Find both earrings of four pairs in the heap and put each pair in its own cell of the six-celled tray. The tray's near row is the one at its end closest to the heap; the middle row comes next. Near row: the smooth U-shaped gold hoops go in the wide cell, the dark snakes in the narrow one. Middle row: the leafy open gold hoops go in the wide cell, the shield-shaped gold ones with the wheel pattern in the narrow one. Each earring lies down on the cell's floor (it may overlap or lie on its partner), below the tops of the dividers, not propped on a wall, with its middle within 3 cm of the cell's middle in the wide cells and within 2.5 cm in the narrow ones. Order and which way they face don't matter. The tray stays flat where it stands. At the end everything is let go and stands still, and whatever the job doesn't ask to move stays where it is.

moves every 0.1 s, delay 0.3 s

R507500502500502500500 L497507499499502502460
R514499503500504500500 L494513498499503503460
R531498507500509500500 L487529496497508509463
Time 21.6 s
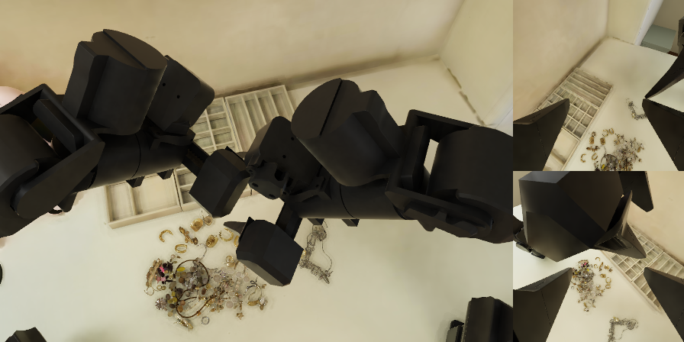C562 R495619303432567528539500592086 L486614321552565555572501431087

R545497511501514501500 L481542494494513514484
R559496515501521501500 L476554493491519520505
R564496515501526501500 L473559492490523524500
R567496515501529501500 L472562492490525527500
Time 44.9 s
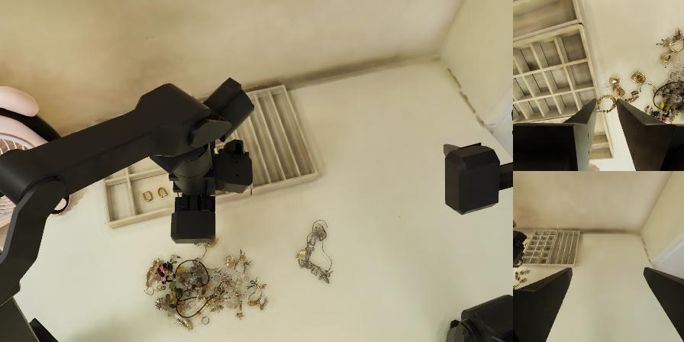C562 R564614318479564574596500528086 L472670326496600507507508401022

L454506540508490501500
L463518533506493501500
L481524518503497501500
L494524507
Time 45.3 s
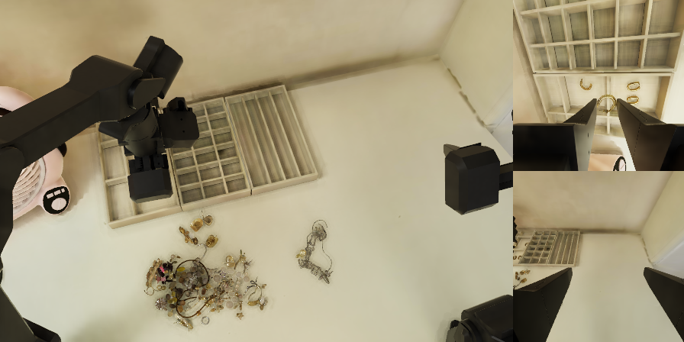C562 R564614318479564574596500528086 L448669347493598521525522406022

L501517501
L500511501
L500504501
hold
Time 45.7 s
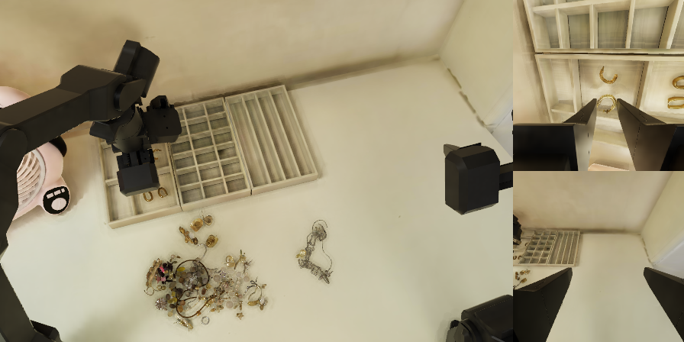C562 R564614318479564574596500528086 L444678351491597523526524406022

hold
hold
hold
hold
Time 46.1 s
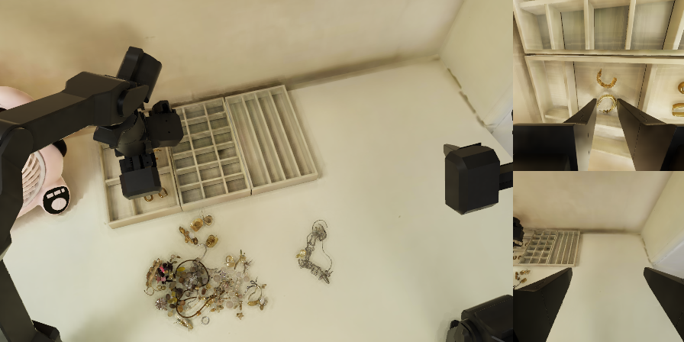C562 R564614318479564574596500528086 L444680351491597523526524407022

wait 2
L500499500500500500514
L500500500500500500507
L500493500
L500487500500500500495
L503479496500498499505
L508474491499496499500
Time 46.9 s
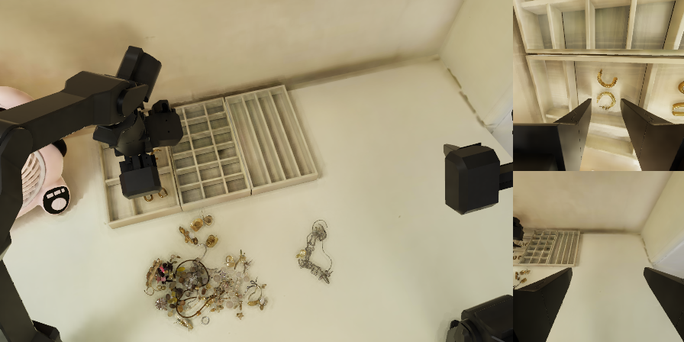C562 R564614318479564574596500528086 L444679351491597523526524407024

L523481475497487497500
L536491461495479495500
L543499452493472493500
L543501450492469492500
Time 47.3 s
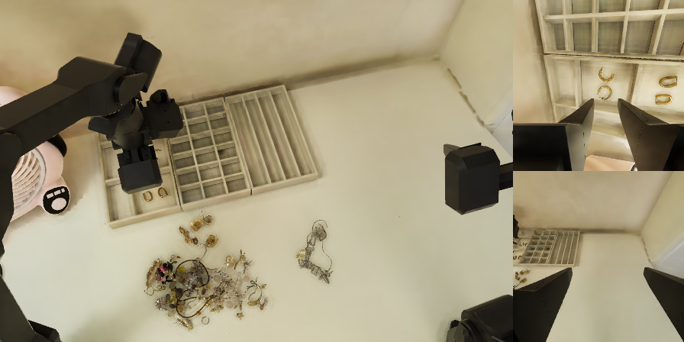C562 R564614318479564574596500528086 L448671347491597521533523409028

L544501450491468492500
L545501451491468492500
L540503456493473494500
L535507461494478495500
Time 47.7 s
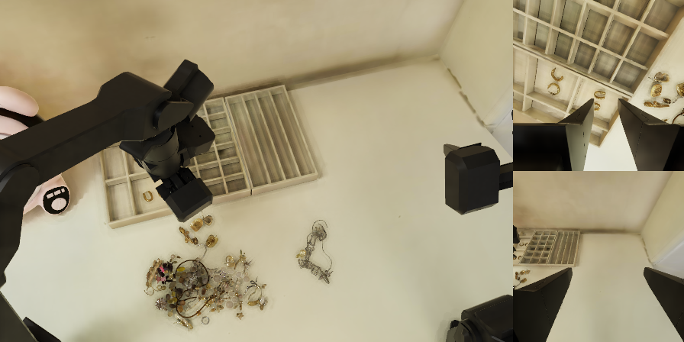C562 R564614318479564574596500528086 L463670330492599510565513426028

L522511476496487497500
L511513488498493498500
L503509496
L500504499
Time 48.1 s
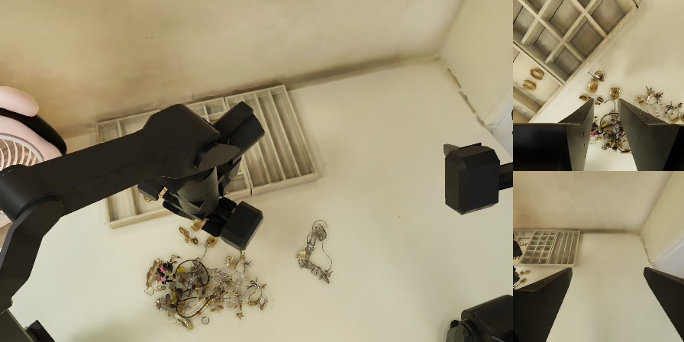C562 R564614318479564574596500528086 L479672312497600500589502454028

L500501500
hold
hold
hold
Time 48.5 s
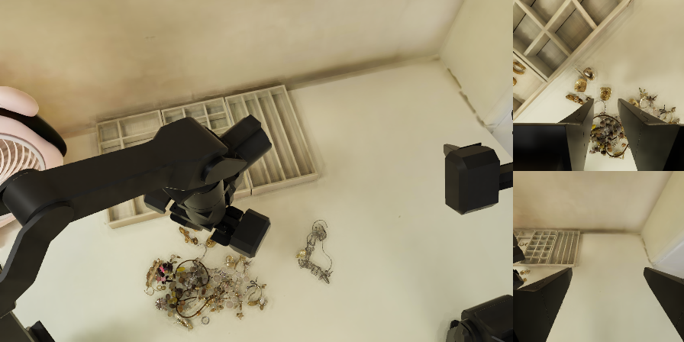C562 R564614318479564574596500528086 L479674312498600499590502456028

L501507498499502500500
L502514497500505500500
L501518498500504500500
L501517499
L500513500
L500509500
L500504500500501500495
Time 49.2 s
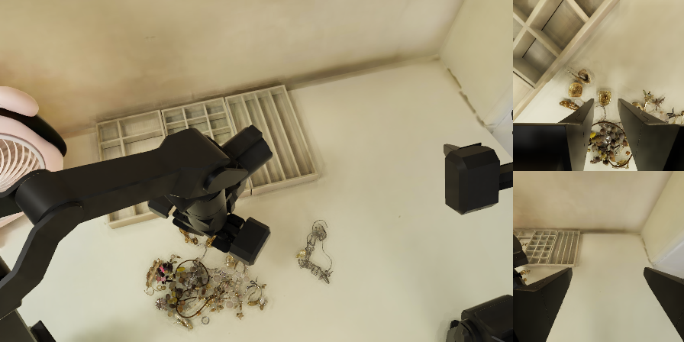C562 R564614318479564574596500528086 L479681311498600499587502451028

L500502500500501500495
L500501500500500500492
L499501500500500500492
L500501500500500500492
